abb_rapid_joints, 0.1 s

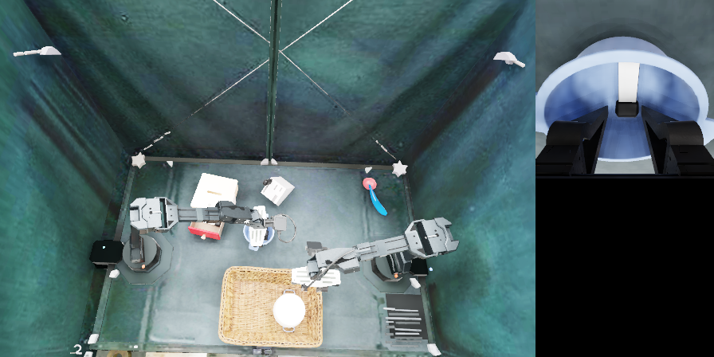R joints 10 -6 21 14 74 99, -118 -156 134, -22 0 -97, 0 100 0, 30. L joints 14 17 14 -8 40 21, 99 5 20, -1 -35 -94, 100 -2 0, 35. Camera -281 14 1317, 43 -1 -90, 4 -100 2
T_ROB_R: MoveAbsJ [9.9,-5.9,20.5,13.7,73.5,98.7], vmax, fine, tool0;
T_ROB_R: g_MoveTo 30.4;
T_ROB_L: MoveAbsJ [14.3,17.2,14.0,-7.8,39.6,20.6], vmax, fine, tool0;
T_ROB_L: g_MoveTo 34.7;

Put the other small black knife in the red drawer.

T_ROB_R: g_MoveTo 29.7;
T_ROB_L: MoveAbsJ [14.3,17.6,14.2,-7.5,39.8,20.4], vmax, fine, tool0;
T_ROB_L: g_MoveTo 0.0;
